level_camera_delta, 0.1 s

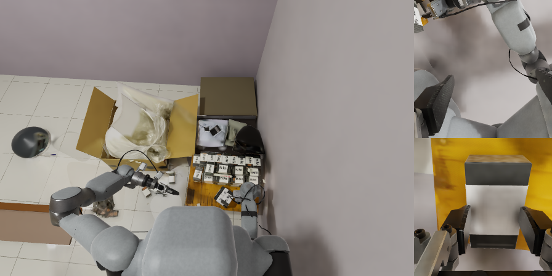R 247 1449 230, 17 99 0, -2 1 100, 45. L -165 1154 223, 92 17 -35, 9 -97 -22, 78. Camera 1469, -1 90 43, 100 1 0

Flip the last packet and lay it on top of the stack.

R500482500502500500485 L500500500
